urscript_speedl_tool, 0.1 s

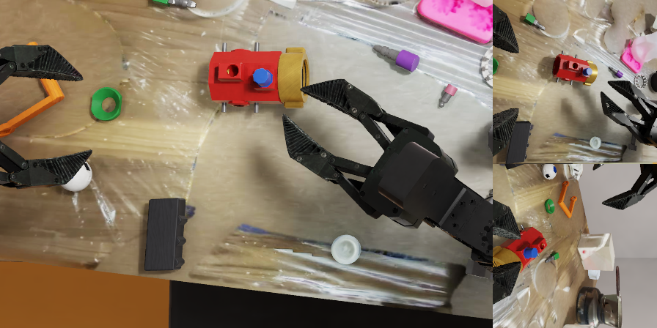R -154 815 129, -78 31 55, 58 1 81, 30. L -354 747 119, 51 85 12, 12 7 -99, 70. Camera 901, -25 96 9, 97 25 0

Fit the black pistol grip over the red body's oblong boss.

speedl(in_tool([0.032, 0.005, -0.098, 0.22, -0.63, -0.07]), a=5) # right
rq_move(171) # right
speedl(in_tool([-0.014, 0.034, 0.010, -0.15, -0.18, 0.58]), a=5) # left
rq_move(69) # left
